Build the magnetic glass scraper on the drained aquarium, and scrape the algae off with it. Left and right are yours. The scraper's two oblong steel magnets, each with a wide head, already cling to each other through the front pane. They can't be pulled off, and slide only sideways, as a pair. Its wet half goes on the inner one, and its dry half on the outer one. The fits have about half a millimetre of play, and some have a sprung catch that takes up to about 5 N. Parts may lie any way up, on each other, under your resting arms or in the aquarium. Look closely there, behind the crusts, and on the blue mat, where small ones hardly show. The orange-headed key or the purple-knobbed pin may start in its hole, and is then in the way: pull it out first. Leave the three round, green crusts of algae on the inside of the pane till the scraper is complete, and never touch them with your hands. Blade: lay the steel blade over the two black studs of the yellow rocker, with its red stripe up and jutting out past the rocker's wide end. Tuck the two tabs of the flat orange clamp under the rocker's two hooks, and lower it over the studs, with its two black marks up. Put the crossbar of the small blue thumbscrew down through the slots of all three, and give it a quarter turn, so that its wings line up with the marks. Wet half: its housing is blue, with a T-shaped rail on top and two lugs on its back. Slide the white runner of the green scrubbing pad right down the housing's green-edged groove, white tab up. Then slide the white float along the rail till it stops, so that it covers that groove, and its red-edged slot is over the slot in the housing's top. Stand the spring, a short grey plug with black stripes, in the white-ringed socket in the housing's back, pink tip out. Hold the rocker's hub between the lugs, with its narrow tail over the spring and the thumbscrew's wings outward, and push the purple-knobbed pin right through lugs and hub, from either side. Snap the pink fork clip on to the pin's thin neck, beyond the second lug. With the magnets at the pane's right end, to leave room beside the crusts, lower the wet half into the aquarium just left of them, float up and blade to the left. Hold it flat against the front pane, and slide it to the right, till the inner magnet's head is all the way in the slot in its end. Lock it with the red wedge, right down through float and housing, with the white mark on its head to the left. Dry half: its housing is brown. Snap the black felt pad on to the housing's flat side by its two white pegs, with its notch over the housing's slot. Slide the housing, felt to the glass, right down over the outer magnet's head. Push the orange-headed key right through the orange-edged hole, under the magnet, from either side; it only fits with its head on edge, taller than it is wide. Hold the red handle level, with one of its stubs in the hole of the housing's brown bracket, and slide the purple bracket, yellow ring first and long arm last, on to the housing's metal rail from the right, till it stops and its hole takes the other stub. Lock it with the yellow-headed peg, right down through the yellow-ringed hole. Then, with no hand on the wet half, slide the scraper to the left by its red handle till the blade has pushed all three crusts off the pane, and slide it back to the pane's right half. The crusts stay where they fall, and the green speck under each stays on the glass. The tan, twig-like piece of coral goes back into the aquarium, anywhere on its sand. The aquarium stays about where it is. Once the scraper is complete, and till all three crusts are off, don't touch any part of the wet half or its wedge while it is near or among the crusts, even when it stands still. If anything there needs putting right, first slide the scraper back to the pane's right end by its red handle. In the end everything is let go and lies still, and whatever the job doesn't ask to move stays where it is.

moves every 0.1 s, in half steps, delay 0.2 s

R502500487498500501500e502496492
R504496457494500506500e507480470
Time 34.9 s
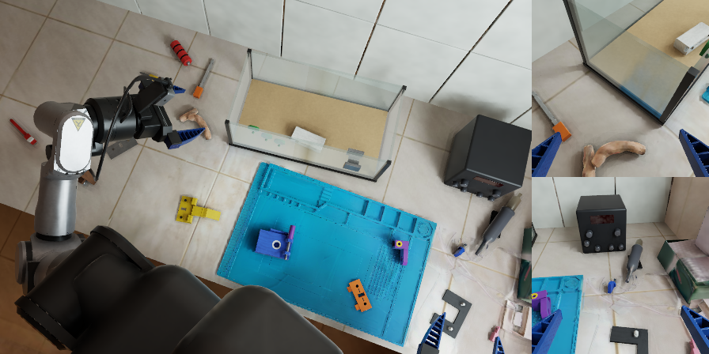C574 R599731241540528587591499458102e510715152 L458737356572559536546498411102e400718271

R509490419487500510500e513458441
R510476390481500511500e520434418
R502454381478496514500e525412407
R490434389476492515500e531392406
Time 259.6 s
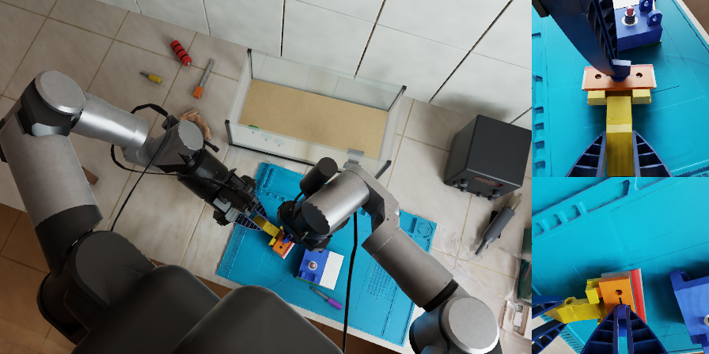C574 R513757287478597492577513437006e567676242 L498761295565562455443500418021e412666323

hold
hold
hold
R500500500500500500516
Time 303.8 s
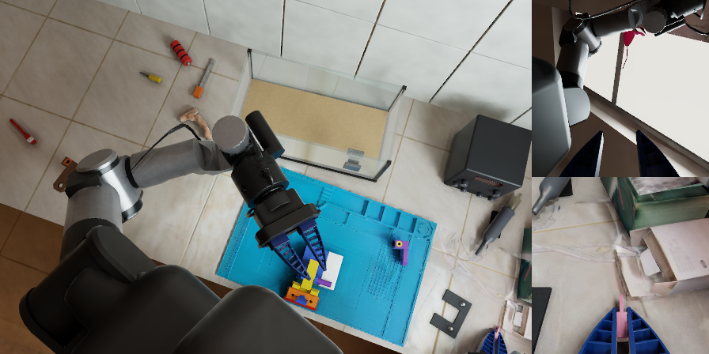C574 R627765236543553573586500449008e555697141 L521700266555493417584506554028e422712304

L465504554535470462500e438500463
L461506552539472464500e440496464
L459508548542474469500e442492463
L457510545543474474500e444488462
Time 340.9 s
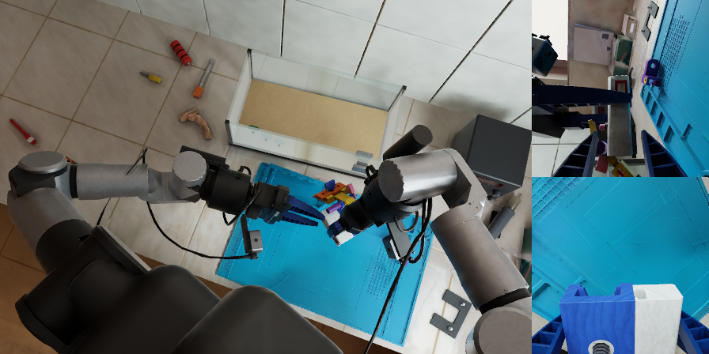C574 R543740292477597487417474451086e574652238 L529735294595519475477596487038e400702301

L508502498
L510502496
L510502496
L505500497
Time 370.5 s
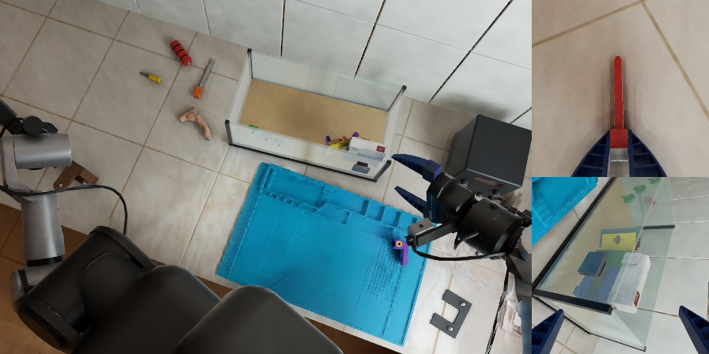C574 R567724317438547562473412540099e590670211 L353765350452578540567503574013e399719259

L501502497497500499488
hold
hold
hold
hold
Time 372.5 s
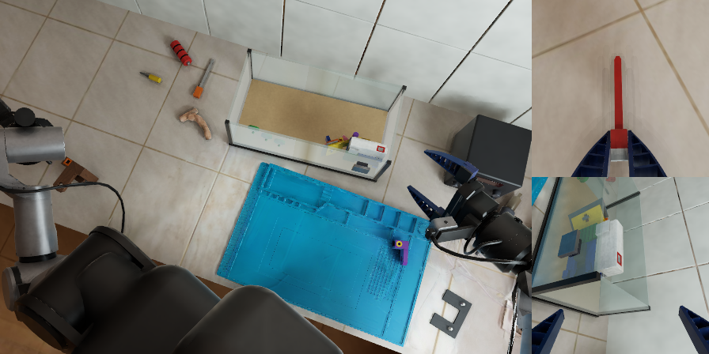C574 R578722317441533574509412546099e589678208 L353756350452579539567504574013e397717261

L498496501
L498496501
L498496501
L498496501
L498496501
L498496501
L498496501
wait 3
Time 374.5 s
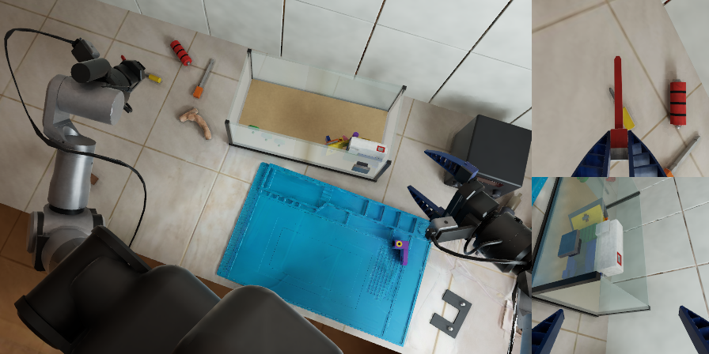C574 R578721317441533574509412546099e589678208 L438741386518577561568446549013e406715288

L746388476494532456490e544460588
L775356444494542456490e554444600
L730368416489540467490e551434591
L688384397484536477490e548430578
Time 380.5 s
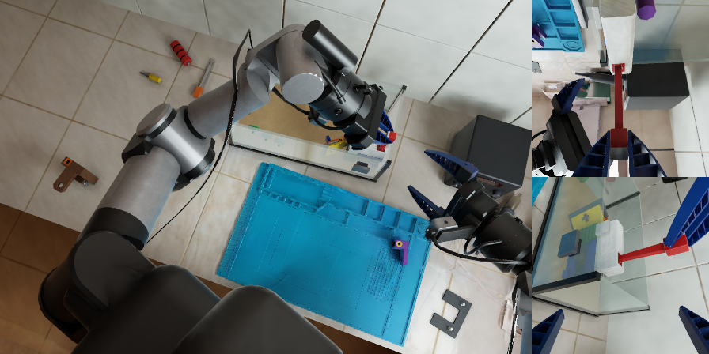C574 R578721317441533574509412546099e589678208 L562710329569571483526499597013e460690320

L500510500
L500510500
L500510500
L500512500
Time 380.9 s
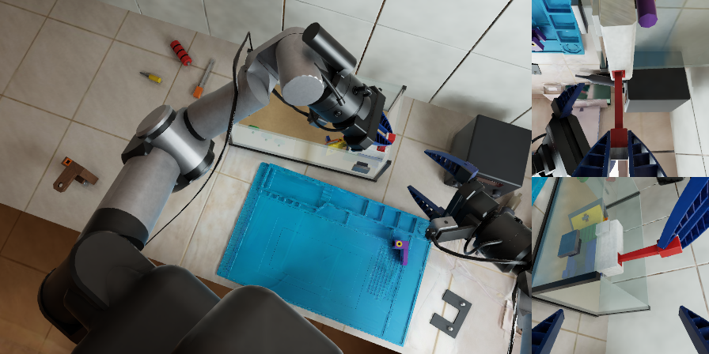C574 R578721317441533574509412546099e589678208 L562712329569571483526499597013e460691319

L500512500
L498510501
L498510501
L500510500
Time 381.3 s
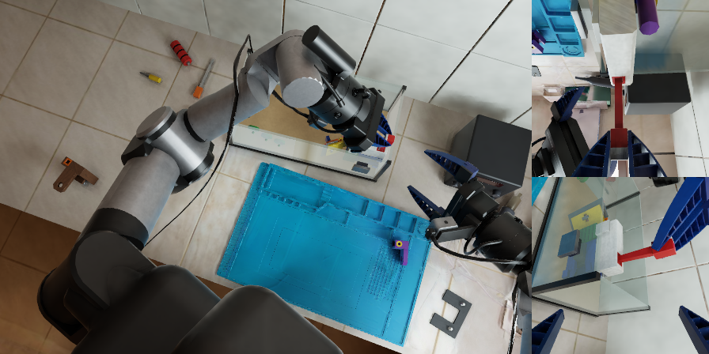C574 R578721317441533574509412546099e589678208 L562714329569571483526499597013e459692319

L500512500
L500512500
L500508500
L500508500
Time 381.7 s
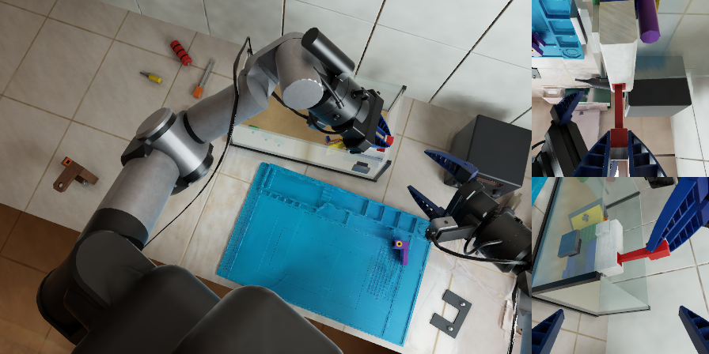C574 R578721317441533574509412546099e589678208 L562715329569571483526499597013e459693319

L500510500
L500512500
L498512501
L498510501
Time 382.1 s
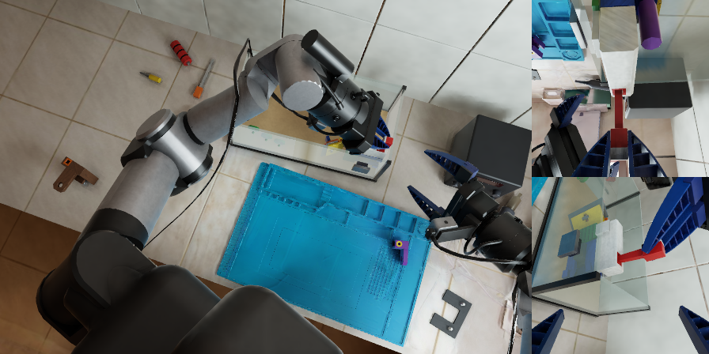C574 R578721317441533574509412546099e589678208 L562717329569571483526499597013e459693318

L500510500
L500512500
L500512500
L500512500
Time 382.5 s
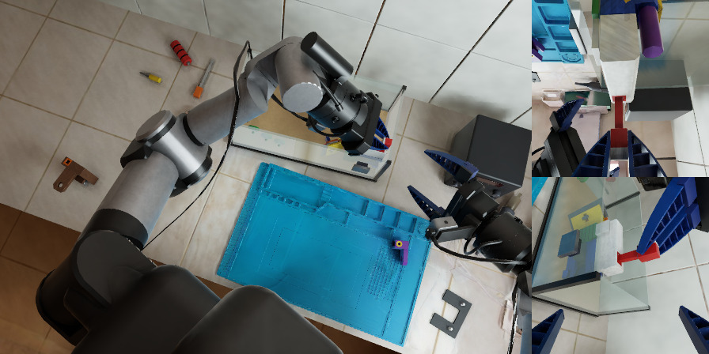C574 R578721317441533574509412546099e589678208 L562718329569571483526499597013e458694318

L500510500
L500510500
L500510500
L500512500
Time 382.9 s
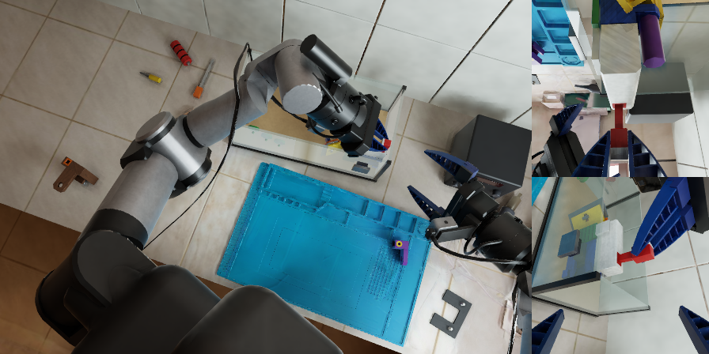C574 R578721317441533574509412546099e589678208 L562720329569571483526499597014e458695318

L500514500
L501510502
L500510500
L500510500
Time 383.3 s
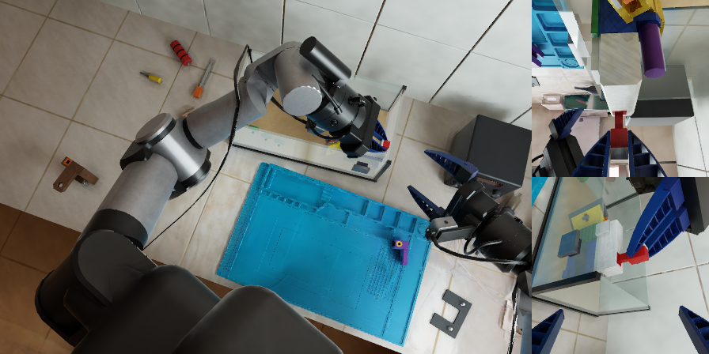C574 R578721317441533574509412546099e589678208 L562721329569571483526499597013e458696317

L500512500
L500512500
L500510500
L500510500
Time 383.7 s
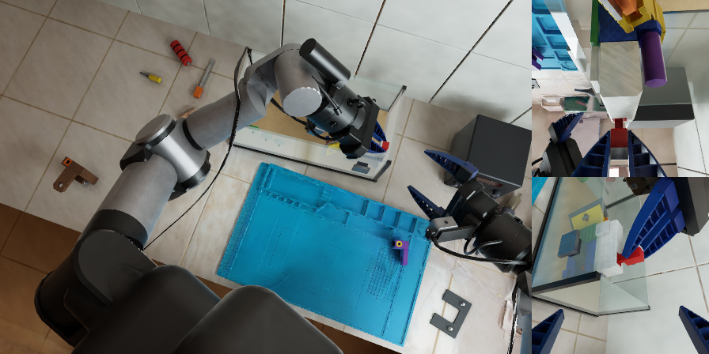C574 R578721317441533574509412546099e589678208 L562723329569571483526499597013e458696317

L500510500
L500512500
L501512502
L501510502
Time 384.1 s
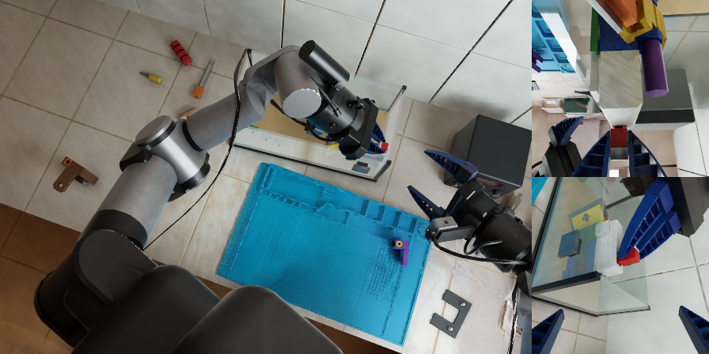C574 R578721317441533574509412546099e589678208 L561724329569571483526499597013e457697317

L500500500
hold
hold
hold
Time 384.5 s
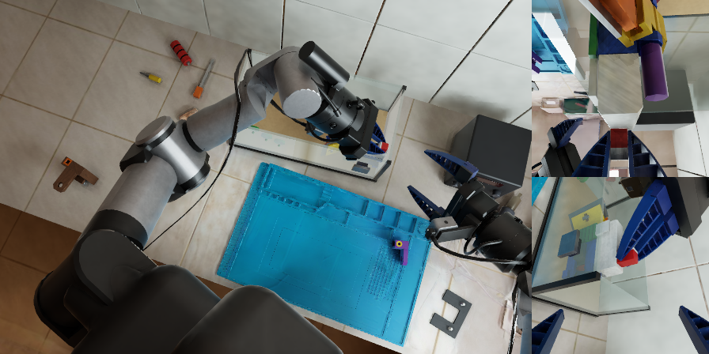C574 R578721317441533574509412546099e589678208 L562725329569570483526499597013e457697317

L500502500500500500516
L500502500500500500516
L500502500500500500512
hold
hold
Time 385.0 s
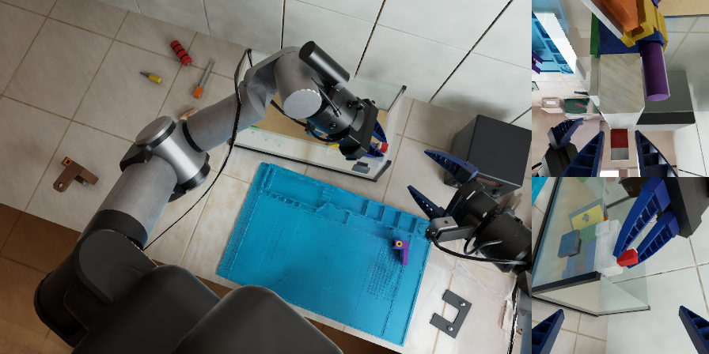C574 R578721317441533574509412546099e589678208 L562725329569570483526499597028e457697317

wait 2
L500468500
L500438500
L494416506501500497511
L485416507501500497511
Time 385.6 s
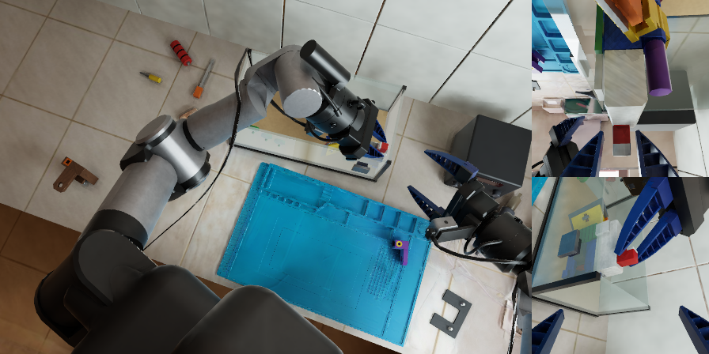C574 R578721317441533574509412546099e589678208 L561720329568571482526499597028e458695318

L479414508502500499506
L475410508
L473408509
L473410509
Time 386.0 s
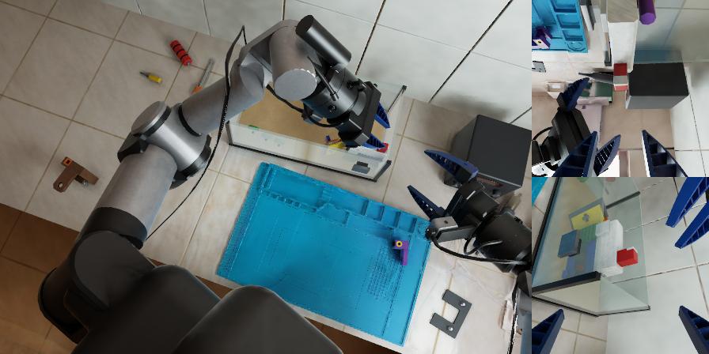C574 R578721317441533574509412546099e589678208 L557703330568571482526499597038e458687321

L485444507
L498478504
hold
hold
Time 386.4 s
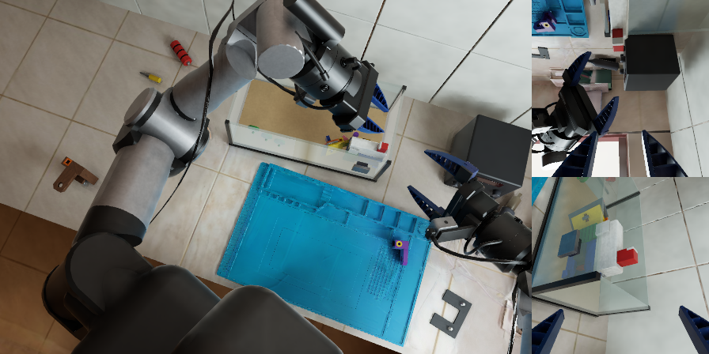C574 R578721317441533574509412546099e589678208 L554692331569571483526498597038e457682324

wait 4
L484494500e488504503
L442480498496500498500e458510507
L398468494495498496500e424518509
L373470491e406518508
L379480487505500501500e412512502
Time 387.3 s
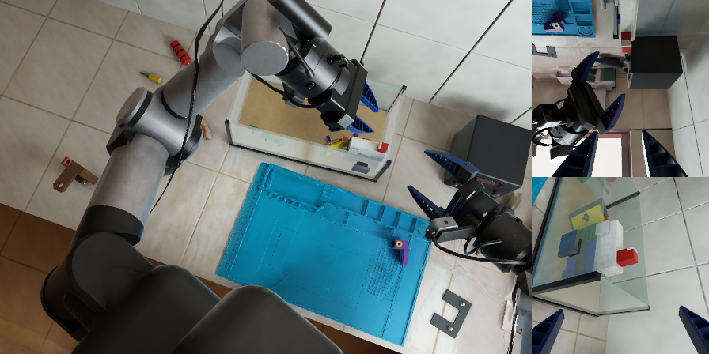C574 R578721317441533574509412546099e589678208 L543688330570569481526501597038e450682325

L418492489507500503500e441506499
L466498495e476502498
L491502501
hold
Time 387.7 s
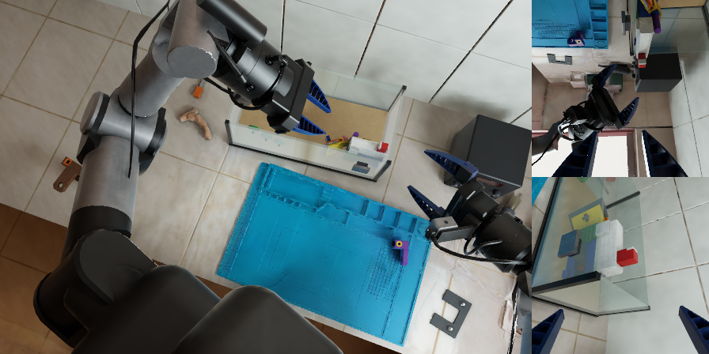C574 R578721317441533574509412546099e589678208 L526685327569570483526499597038e438684325

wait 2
L497504502e497502499
L491512508e491506496
L481524514498500501500e481512495
L471536522e470520490
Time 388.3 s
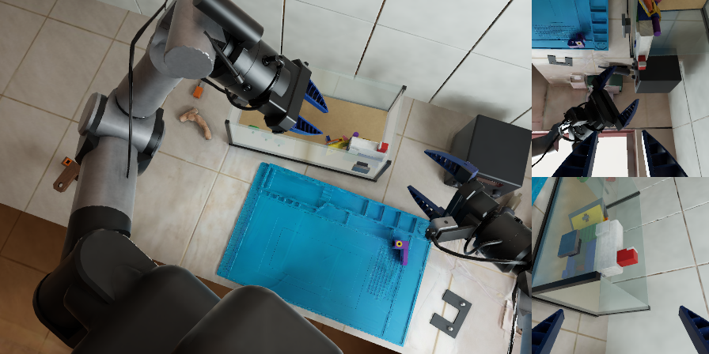C574 R578721317441533574509412546099e589678208 L525686328569570483526498597038e436686325

L461546528497498502500e461524486
L450556533e451528481
L438566536497496502500e442530474
L425576539495496503500e435530470
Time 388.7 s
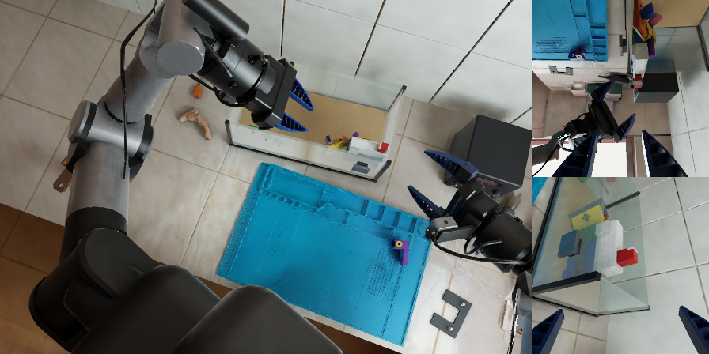C574 R578721317441533574509412546099e589678208 L517695333568571482526499596038e428690322

L413580537498496504500e429526464
L402584534499494505500e423522458
L389586530500494507500e420516453
L379586525501494509500e418508447
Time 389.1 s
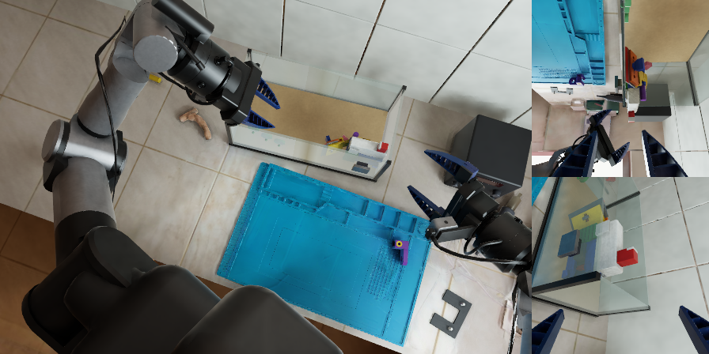C574 R578721317441533574509412546099e589678208 L500711341567572482525501597038e414695315

L371582518505496511500e418500442
L362578512506496513500e419490440
L355572504506498513500e421480436
L350564496507500515500e425470435
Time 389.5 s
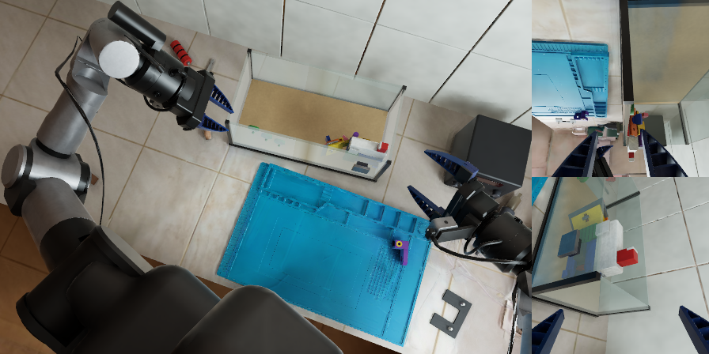C574 R578721317441533574509412546099e589678208 L474727345562577486523498597038e398695303

L348552490507500519500e431462437
L348542485508502521500e437454440
L351532479508506521500e446448442
L357524473506506522500e453442447
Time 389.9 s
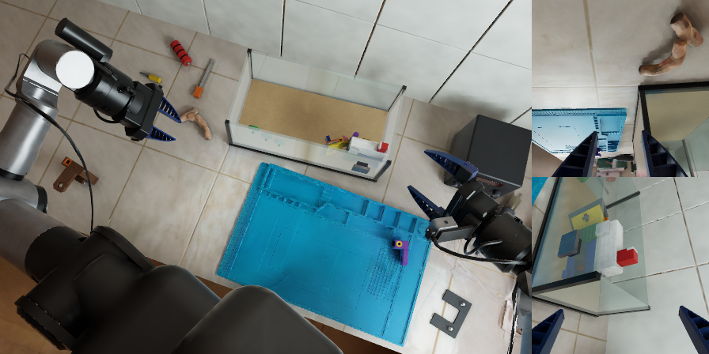C574 R578721317441533574509412546099e589678208 L443738343552585490527494596038e384688291

L366512472505508520500e461438451
L375504471505512520500e469436458
L385498472505512520500e475438464
L394492473505512520500e481440469
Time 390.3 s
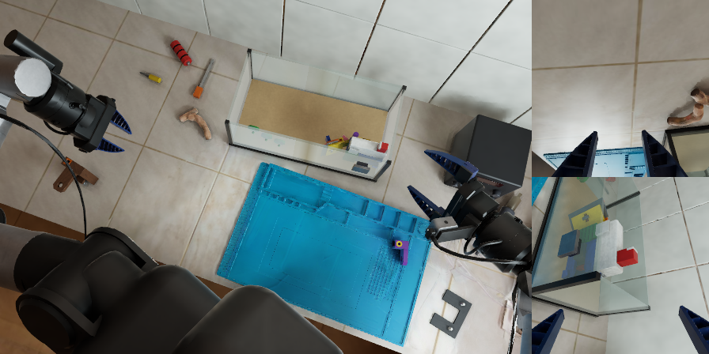C574 R578721317441533574509412546099e589678208 L415741338539592491536494593038e375676281

L406488473503512520500e487444475
L419486475500512516500e491448482
L431484479501512513500e496454486
L443486483500510512500e498462489
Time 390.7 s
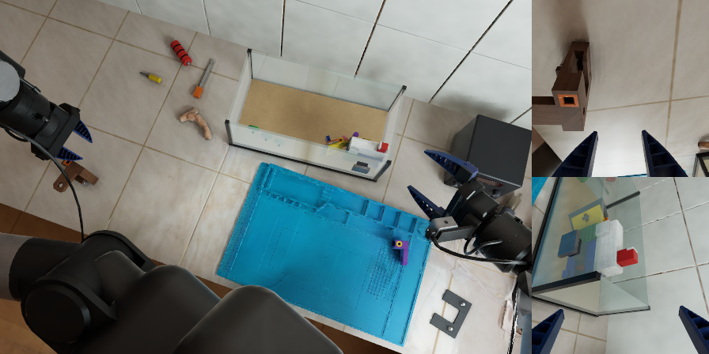C574 R578721317441533574509412546099e589678208 L396739332526596491546496589038e372665276

L457488487499510510500e499470494
L469490491500506507500e500478496
L482494494500502504500e501486497
L493498500e500494500
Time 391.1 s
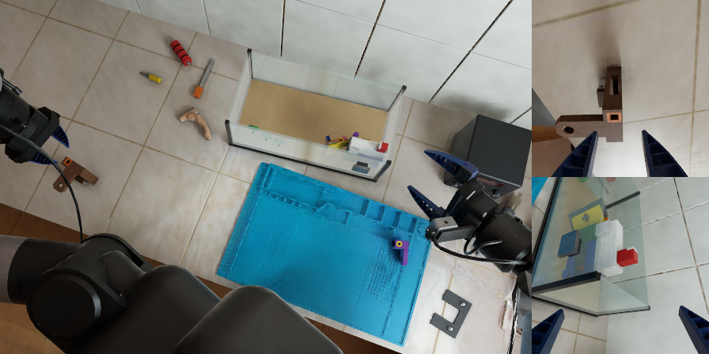C574 R578721317441533574509412546099e589678208 L387737329519598489552500585038e372658274

hold
hold
hold
hold
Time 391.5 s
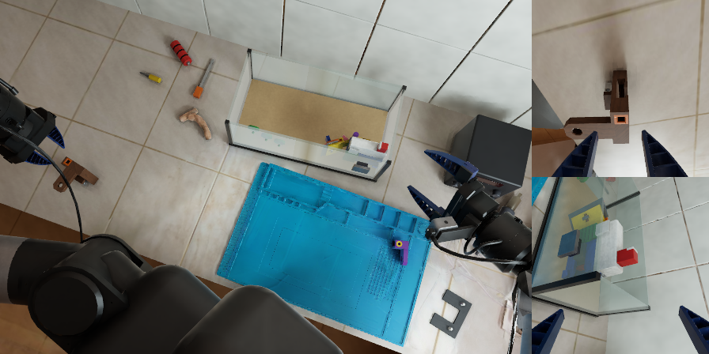C574 R578721317441533574509412546099e589678208 L386736329518598489552500585038e372657274

L502510499e500504500
L503530498e498512501
L502536496e499514503
L501520495e500508500
L501506497
hold
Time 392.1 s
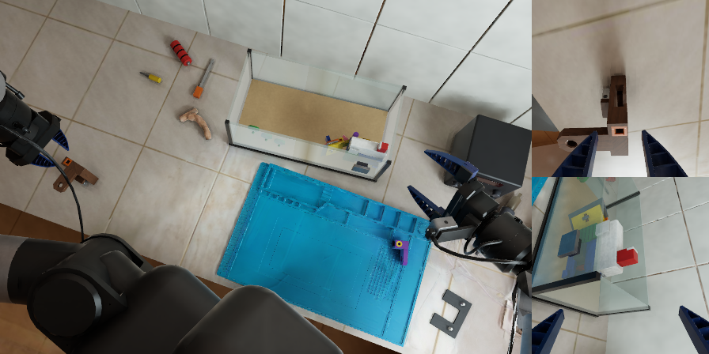C574 R578721317441533574509412546099e589678208 L386741329518598489552500585038e372659274

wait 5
L501520497e500508500
L506558494e500522500
L508566490e500526500
L506536491e500514500
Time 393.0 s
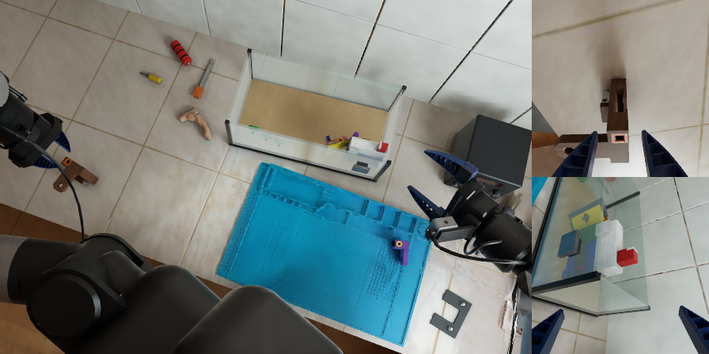C574 R578721317441533574509412546099e589678208 L387747329518598490552499585038e372660274

L503508498
hold
hold
hold
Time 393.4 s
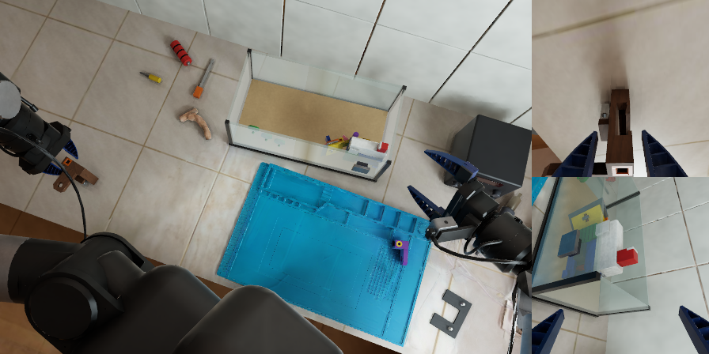C574 R578721317441533574509412546099e589678208 L388751328518598489552500585038e372663274

L500500500501500502462
L500500500501500502462
L498498501500500500477
L498498501500500500481
L500500500500500500481
